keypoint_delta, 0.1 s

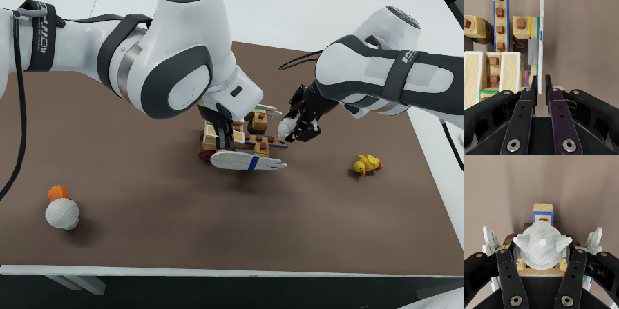R 242 588 459, -26 97 -1, 2 -1 -100, 57. L 82 540 371, 30 96 2, 2 1 -100, 12. Camera 714, 14 84 53, 99 -16 0

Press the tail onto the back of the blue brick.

R501504498501498462497499542 L500500500500500504500500495
